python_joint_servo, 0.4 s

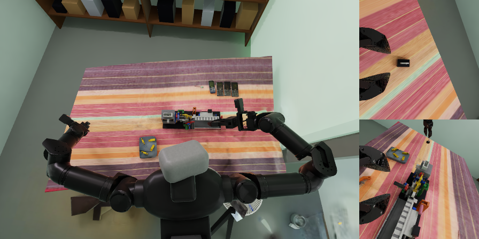R joints 75 -91 -65 -121 -115 44 8, 356 -195 254, 23 71 -67, 38 -70 -61, 48. L joints 63 111 11 -76 156 3 22, 418 685 85, 32 38 -87, 78 -62 1, 41. Camera 66 0 1286, 30 0 -96, -5 -100 -2
right.servo_j([1.302, -1.595, -1.130, -2.109, -2.015, 0.763, 0.132])
right.gripper.move(0.048)
left.servo_j([1.102, 1.946, 0.199, -1.325, 2.725, 0.045, 0.377])
left.gripper.move(0.041)

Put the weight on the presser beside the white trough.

right.gripper.move(0.049)
left.servo_j([1.274, 2.029, 0.260, -1.202, 2.803, 0.053, 0.307])
left.gripper.move(0.042)
